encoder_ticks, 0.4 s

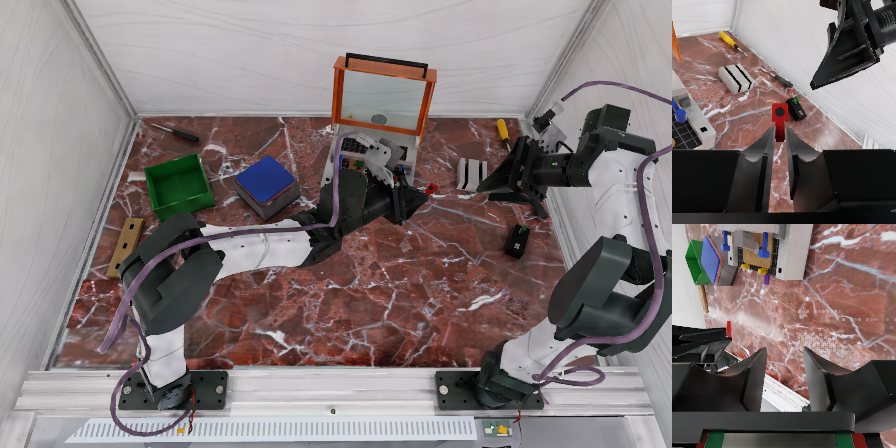R joints -22 93 84 -62 -46 -4, 339 -308 218, 48 59 -65, 2 -75 -66, 39. L joints -54 110 69 37 3 -24, 324 -168 220, 55 -83 -6, -75 -52 41, 10. Camera -120 2 857, 51 -1 -86, 0 -100 1
1796,3103,3000,1339,1520,2008,39,1434,3294,2834,2470,2086,1772,10

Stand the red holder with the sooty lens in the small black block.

1751,3084,2822,1295,1457,2128,39,1435,3472,2816,2737,2324,1714,0
